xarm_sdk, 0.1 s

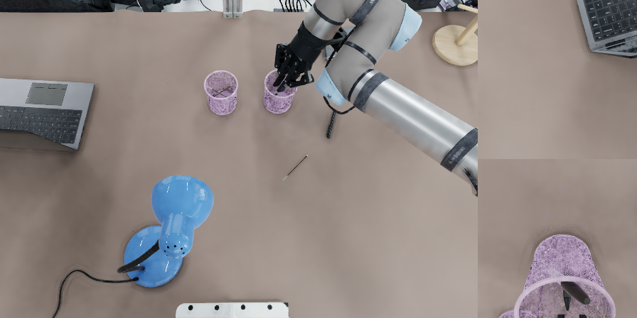R 648 -133 101, -21 37 -91, -87 -49 1, 16. L 415 810 227, 0 9 -100, -33 -94 -8, 87. Camera 188 -15 796, 34 -1 -94, -1 -100 1
right.set_servo_cartesian([648.5, -132.6, 101.5, 179.6, 25.2, -61.0])
right.set_gripper_position(160)
left.set_servo_cartesian([415.1, 809.5, 226.8, -175.2, 1.5, -19.2])
left.set_gripper_position(843)

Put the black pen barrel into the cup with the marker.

right.set_servo_cartesian([647.0, -137.7, 124.0, 179.7, 25.1, -61.1])
right.set_gripper_position(158)
left.set_gripper_position(850)
